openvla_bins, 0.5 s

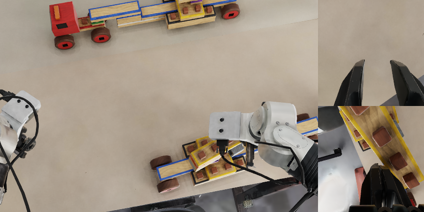R 181 74 773, 1 33 94, 10 -94 33, 0. L -285 73 825, 10 18 98, 82 54 -18, 30. Camera 929, 0 -32 -95

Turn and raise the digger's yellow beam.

115 103 137 128 128 128 0 128 128 128 128 128 128 93
